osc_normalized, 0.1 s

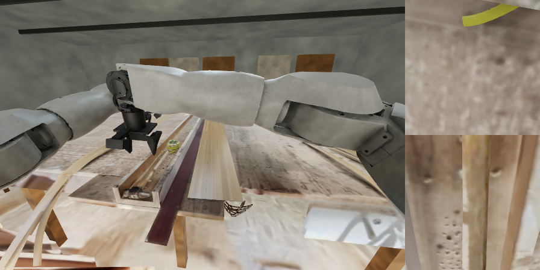R 551 258 137, 18 4 -98, 11 99 6, 79. L 800 348 115, 16 -9 -98, -99 -5 -16, 89. Base. Camera 143 61 341, 94 -1 -35, -1 -100 0

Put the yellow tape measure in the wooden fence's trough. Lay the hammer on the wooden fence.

[0.001, -0.003, -0.017, -0.003, 0.007, -0.001, -0.79, 0.000, 0.000, 0.000, 0.000, 0.000, 0.000, -0.99, 0.000, 0.000, 0.000]
